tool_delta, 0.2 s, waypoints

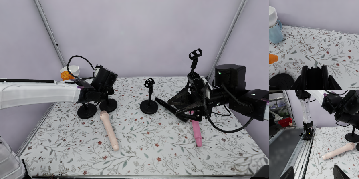R 129 301 266, -98 14 -17, -15 15 98, 59. L -171 392 505, -19 44 87, 98 1 21, 38. Camera 579, -1 64 77, 100 1 0

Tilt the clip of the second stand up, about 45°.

R500500500500500500501 L523497487501499502493
